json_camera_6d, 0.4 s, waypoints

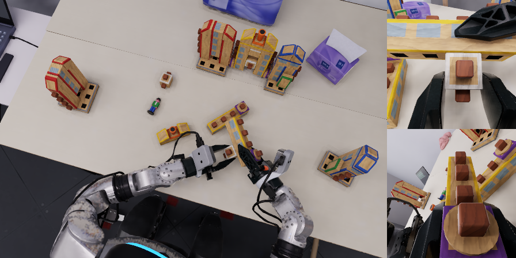R 132 50 774, -51 -75 41, 59 4 81, 31. L 94 65 791, 92 -27 27, 35 90 -28, 31. Camera 857, 0 -29 -96
{"right": {"position": [0.132, 0.050, 0.774], "rotation": [0.624, -0.657, -0.422, 0.588, 0.039, 0.808], "gripper": 0.031}, "left": {"position": [0.094, 0.065, 0.791], "rotation": [0.170, -0.351, -0.921, 0.345, 0.896, -0.278], "gripper": 0.031}}

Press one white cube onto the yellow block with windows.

{"right": {"position": [0.128, 0.051, 0.774], "rotation": [0.624, -0.667, -0.408, 0.575, 0.039, 0.817], "gripper": 0.000}, "left": {"position": [0.097, 0.060, 0.781], "rotation": [0.109, -0.302, -0.947, 0.321, 0.912, -0.253], "gripper": 0.000}}
